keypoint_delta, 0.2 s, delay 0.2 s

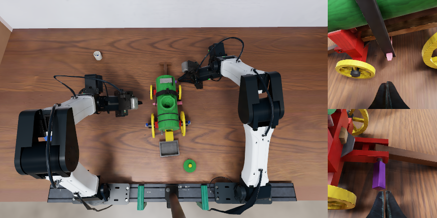R 72 755 406, -86 50 2, 0 -4 100, 0. L -103 715 280, 83 51 22, 7 29 -95, 0. Camera 794, 0 94 34, 100 0 0

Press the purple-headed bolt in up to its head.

R501508495500500497500501497 L500500500
